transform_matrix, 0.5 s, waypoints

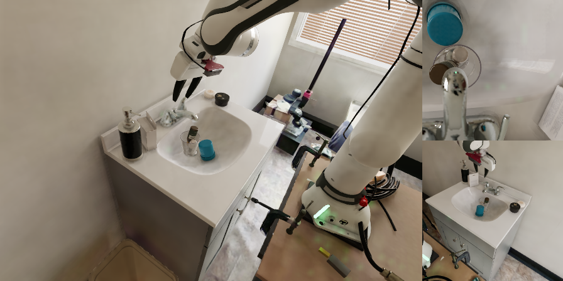R 578 50 220, 26 21 -94, 2 98 22, 69. Camera 177 622 642, 31 -68 -66, -85 -51 13
matrix: -0.966 0.020 0.259 0.578 0.076 0.975 0.208 0.050 -0.248 0.220 -0.943 0.220; gripper: 0.069

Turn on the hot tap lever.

matrix: -0.964 0.029 0.264 0.558 0.083 0.976 0.199 0.043 -0.252 0.214 -0.944 0.225; gripper: 0.070
